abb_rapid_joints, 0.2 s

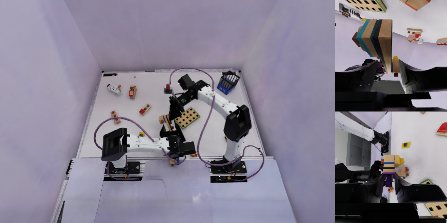R joints 35 107 96 -58 -62 -23, 230 26 209, -37 82 -44, 77 1 -63, 31. L joints -83 97 64 -49 -60 78, 199 28 165, 87 4 -50, -22 93 -30, 63. Camera -178 27 953, 51 1 -86, 0 -100 -2
T_ROB_R: MoveAbsJ [34.5,107.4,95.8,-58.1,-62.3,-23.0], vmax, fine, tool0;
T_ROB_R: g_MoveTo 30.9;
T_ROB_L: MoveAbsJ [-83.0,97.2,64.1,-49.3,-59.6,78.3], vmax, fine, tool0;
T_ROB_L: g_MoveTo 63.3;

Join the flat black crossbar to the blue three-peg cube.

T_ROB_R: g_MoveTo 0.0;
T_ROB_L: MoveAbsJ [-83.5,97.1,64.8,-49.3,-59.6,78.2], vmax, fine, tool0;
T_ROB_L: g_MoveTo 62.9;
